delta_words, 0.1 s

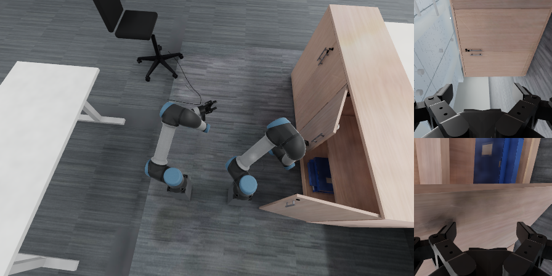R 772 1436 580, 77 64 4, -64 77 -3, 85. L 75 1308 898, 92 0 40, 0 100 0, 85. Camera 1855, 0 91 42, 100 0 0

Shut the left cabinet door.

R right 15 near 6 cw 1 open 1 L right 0 tipaway 0 open 1
